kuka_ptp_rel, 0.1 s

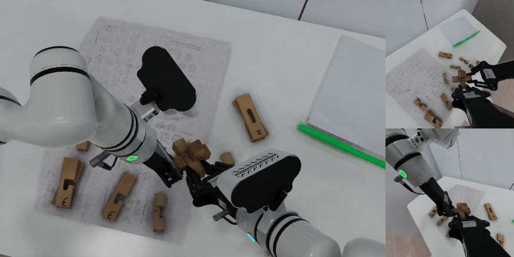R joints 44 81 -151 -117 25 38 63, 319 15 182, 38 62 -69, 68 -69 -24, 19. L joints -54 -94 -69 -97 -66 93 160, 315 59 183, 6 -27 -96, -68 -72 16, 19. Camera 157 -17 949, 28 7 -96, 26 -97 0

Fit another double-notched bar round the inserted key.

R: PTP_REL {A1 -0.03, A2 0.07, A3 0.00, A4 0.00, A5 -0.09, A6 0.07, A7 0.00}
R: GRIP(32.5)
L: GRIP(0.0)
